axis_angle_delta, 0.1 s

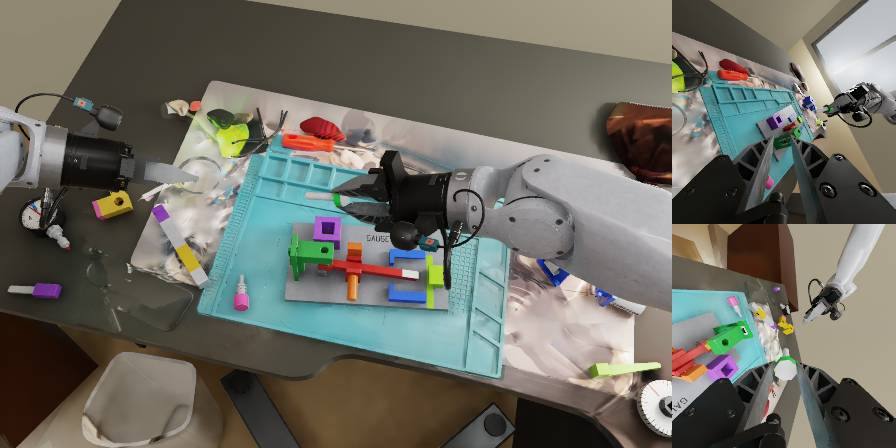R 440 89 196, 14 91 -38, 27 34 90, 23. L 444 302 178, 25 -85 -47, -44 -53 72, 19. Camera 83 40 790, 47 7 -88, 16 -99 0

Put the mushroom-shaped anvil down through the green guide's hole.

right position: -0.3 0.3 0.1; rotation: -0.97 -0.01 0.26 5.5; gripper: 0.0
left position: 0.2 2.2 -0.1; rotation: 0.99 -0.05 0.16 5.3; gripper: 1.9
